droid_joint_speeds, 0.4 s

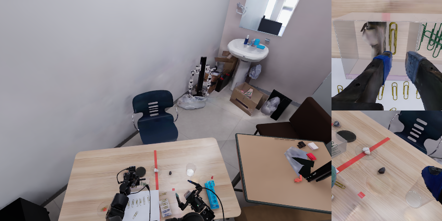R joints -42 31 12 112 2 23 17, 238 -155 226, 82 51 -24, 56 -77 29, 94. L joints -34 -16 32 54 -33 16 70, 348 157 58, 14 0 -99, 3 -100 1, 15. Camera -83 -59 1281, 67 -4 -74, -9 -100 -3

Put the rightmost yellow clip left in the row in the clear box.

[0.00, 0.00, 0.00, 0.00, 0.00, 0.00, 0.00, 0.00, 0.31, -0.06, 0.08, 0.75, 0.11, 0.46, 0.31, 0.79]
